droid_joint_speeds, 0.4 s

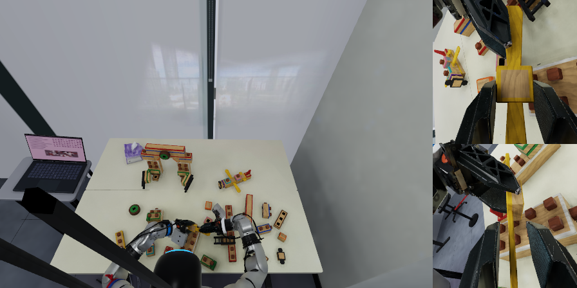R joints -46 -38 20 19 48 55 67, 284 -40 98, -1 96 -27, 69 -19 -70, 24. L joints -41 48 -31 -11 9 -7 -52, 292 5 95, 27 -79 -55, -62 29 -73, 31. Camera -62 -68 1000, 68 -4 -73, -3 -100 2

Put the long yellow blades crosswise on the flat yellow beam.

[0.00, 0.06, 0.00, -0.01, 0.00, 0.01, -0.08, 1.00, 0.00, 0.00, 0.00, 0.00, 0.00, 0.00, 0.00, 1.00]
